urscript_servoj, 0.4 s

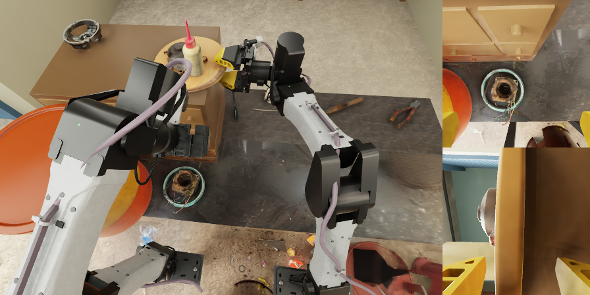R joints 16 127 107 18 -69 87, 496 96 380, 8 100 0, 2 0 -100, 53. L joints -15 77 97 -84 -7 -13, 271 161 384, 47 2 -88, 1 -100 -2, 94. Camera 56 9 795, 44 11 -89, 13 -99 -6
servoj([0.2775, 2.2111, 1.8625, 0.3144, -1.2007, 1.5132]) # right
rq_move(111) # right
servoj([-0.2601, 1.3368, 1.7012, -1.4676, -0.1294, -0.2219]) # left
rq_move(0) # left

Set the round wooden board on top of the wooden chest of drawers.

servoj([0.2411, 2.1823, 1.8424, 0.3150, -1.2372, 1.5429]) # right
